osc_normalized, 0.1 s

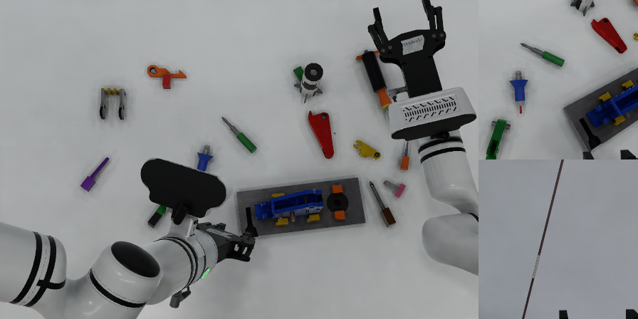R 564 -195 146, 99 10 -8, 12 -96 25, 62. L 266 65 94, 23 -30 -93, -39 -90 19, 32. Camera 168 60 929, 24 -1 -97, -6 -100 0

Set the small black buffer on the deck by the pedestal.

[0.000, 0.000, 0.000, 0.000, 0.000, 0.000, -1.00, -0.051, 0.074, -0.013, 0.061, 0.118, 0.260, -0.01]
